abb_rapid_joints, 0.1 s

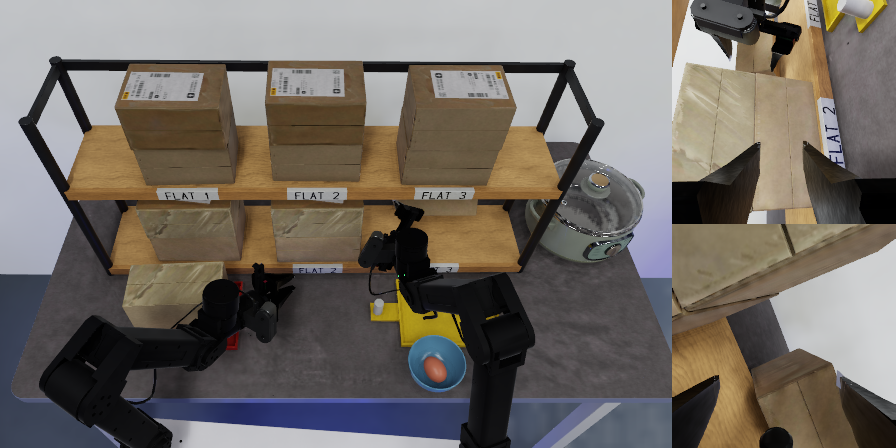R joints 21 107 53 42 9 -64, 504 -148 130, 95 19 -24, 30 -36 88, 87. L joints -30 82 25 45 13 84, 330 68 132, 69 -68 -24, -32 1 -95, 30. Camera -246 -16 1084, 61 -1 -79, 2 -100 2
T_ROB_R: MoveAbsJ [21.0,106.8,53.2,42.3,8.8,-64.3], vmax, fine, tool0;
T_ROB_R: g_MoveTo 87.3;
T_ROB_L: MoveAbsJ [-29.5,82.2,25.4,44.9,13.2,83.6], vmax, fine, tool0;
T_ROB_L: g_MoveTo 30.0;

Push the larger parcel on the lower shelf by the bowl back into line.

T_ROB_R: MoveAbsJ [18.8,109.2,56.0,42.0,6.5,-63.7], vmax, fine, tool0;
T_ROB_R: g_MoveTo 87.7;
T_ROB_L: MoveAbsJ [-32.5,87.2,30.0,46.9,8.3,83.0], vmax, fine, tool0;
T_ROB_L: g_MoveTo 30.1;
